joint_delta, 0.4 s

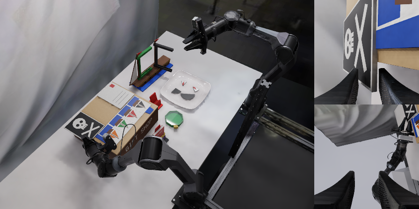R joints 4 77 -74 81 65 17, 300 -69 447, 37 92 -15, -25 -6 -97, 26. L joints 30 119 -60 70 -48 43, 488 395 126, 88 -32 -36, -39 -4 -92, 25. Camera -109 693 1158, 36 -49 -79, -81 -59 0

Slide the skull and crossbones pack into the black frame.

R500500500500500500501 L490464465553532417491
